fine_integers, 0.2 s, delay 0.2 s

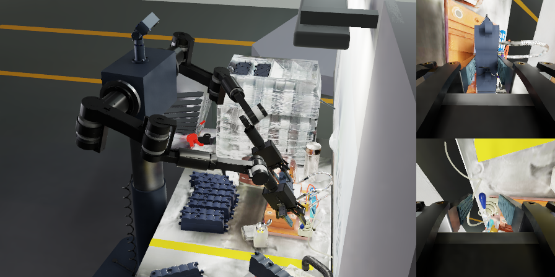R 752 -117 133, 44 28 -85, -90 7 -44, 49. L 645 110 165, 46 26 -85, 83 22 52, 34. Base. Head 8 45. Camera 988 -1757 1425, -30 82 -49, 94 35 0
75219,-11687,13298,-18319,18494,-1611,4857,64486,11043,16456,16848,22635,7360,3375,0,0,0,1382,7830

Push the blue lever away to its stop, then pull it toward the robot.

76247,-11042,12488,-18201,18151,-1955,4255,64499,11064,16456,16843,22638,7361,2873,-4,2,0,1372,7821
